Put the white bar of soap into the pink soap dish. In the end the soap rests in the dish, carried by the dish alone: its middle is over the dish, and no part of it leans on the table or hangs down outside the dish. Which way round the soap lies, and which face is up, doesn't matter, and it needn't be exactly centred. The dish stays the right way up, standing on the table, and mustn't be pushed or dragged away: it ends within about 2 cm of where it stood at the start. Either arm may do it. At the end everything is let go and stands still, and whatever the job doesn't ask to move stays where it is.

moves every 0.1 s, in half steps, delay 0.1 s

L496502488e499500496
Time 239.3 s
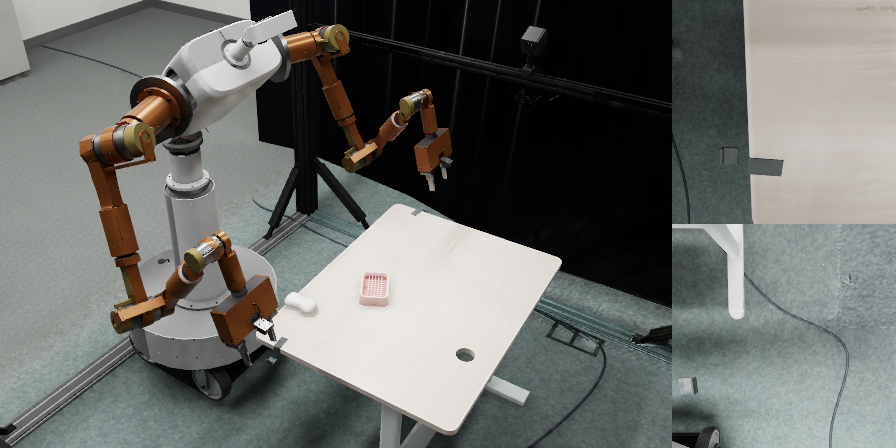C534 R458784541525595483444500417084e390780575 L586785729520597486444500417084e531780774

R502498503 L486508451498502504500e502498479
R502496503 L466518402497506509500e500496458
L441526358496510512500e499492438
L413530324495512513500e494490421
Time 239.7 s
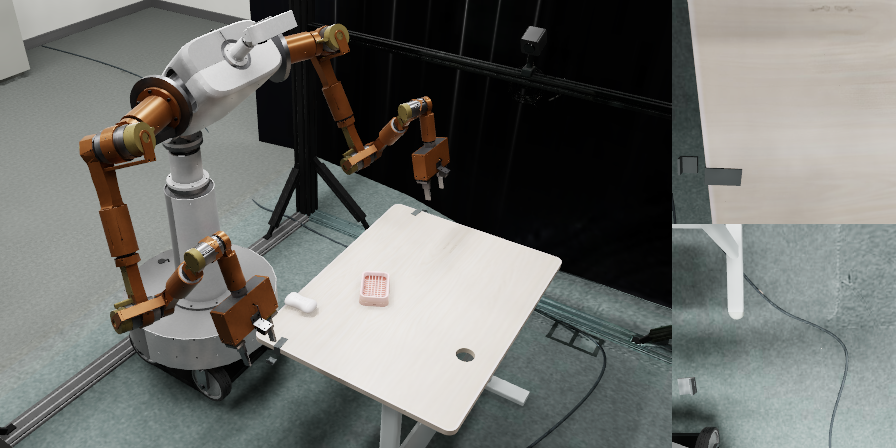C534 R457784541525595483444500417084e390780575 L578790710513598483441494419084e530779766

L386530302497512517500e491484406
L355528294500512517500e490476393
L331524296501510516500e482468386
L312522311504508512500e477460382
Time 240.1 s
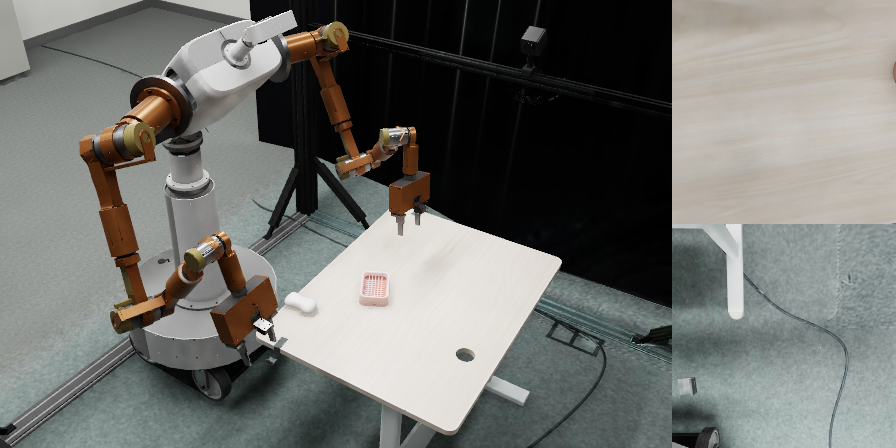C534 R457784541525595483444500417084e390780575 L547796668498598481437484424084e527774746

L303522334507506507500e473452383
L305524362512504504500e469446385
L319524389513500498500e464440391
L341524413512494492500e461440401
